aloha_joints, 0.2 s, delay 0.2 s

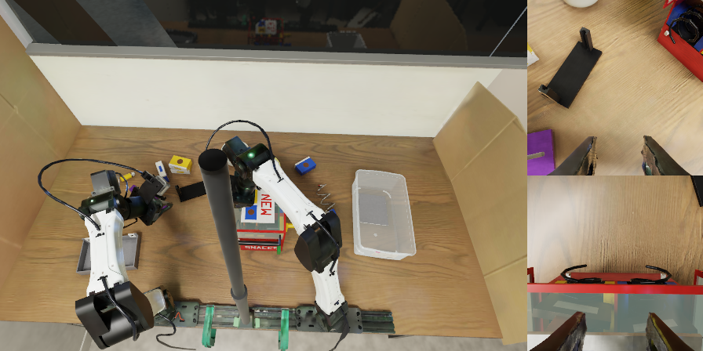R joints 39 115 118 -82 -12 -51, 307 45 204, 0 28 -96, 100 1 0, 38. L joints 24 70 64 -61 40 57, 282 261 217, 52 -46 -72, -64 -77 3, 29. Camera -112 -36 1008, 54 0 -84, 3 -100 2
[0.420, 1.230, 1.112, -1.062, 0.703, 0.987, 0.32, 0.689, 2.014, 2.067, -1.427, -0.214, -0.886, 0.41]

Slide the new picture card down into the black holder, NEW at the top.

[0.420, 1.230, 1.112, -1.062, 0.703, 0.987, 0.32, 0.687, 1.988, 1.980, -1.365, -0.213, -0.885, 0.42]
